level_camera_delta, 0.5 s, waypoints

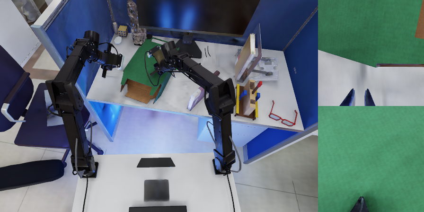R -7 724 651, -46 75 48, 73 1 69, 0. L -212 705 656, 49 80 35, -19 49 -85, 13. Camera 858, 1 86 50, 100 -1 0

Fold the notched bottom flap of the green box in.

R503530493492501494500 L509509444478415469487
